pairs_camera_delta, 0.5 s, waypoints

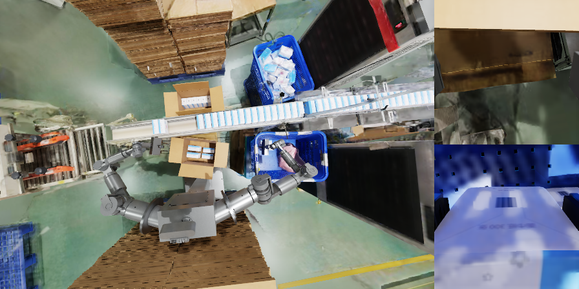R 510 33 1445, -1 4 100, 4 -100 4, 55. L -516 30 1282, 51 11 85, -8 99 -8, 65. Camera 1592, 0 -4 -100

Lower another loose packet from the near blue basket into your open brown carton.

R: position x=+27 y=+8 z=-85 rotation rx=+0.4 ry=-3.4 rz=+6.8 grip=-11 | L: position x=+0 y=+0 z=+0 rotation rx=+0.0 ry=-0.1 rz=+0.0 grip=-1
